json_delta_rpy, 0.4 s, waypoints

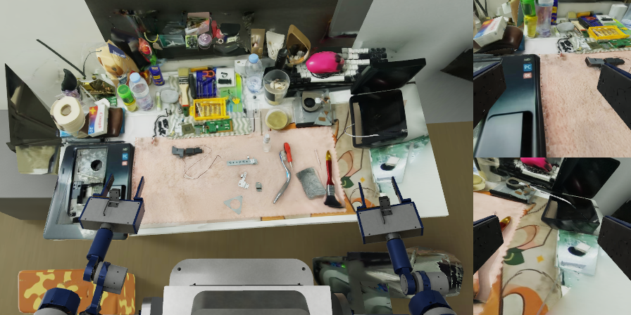R 386 -394 137, 93 1 -37, 11 -96 26, 86. L 408 346 113, 89 -10 -44, -10 -99 3, 86. Camera 57 19 1264, 35 0 -94, 0 -100 0

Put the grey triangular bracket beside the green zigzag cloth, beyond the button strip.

{"right": {"position": {"x": 0.1, "y": -0.3, "z": 0.1}}, "left": {"position": {"x": 28.0, "y": -160.9, "z": -11.7}, "rotation": {"roll": 3.9, "pitch": 8.3, "yaw": -26.3}}}
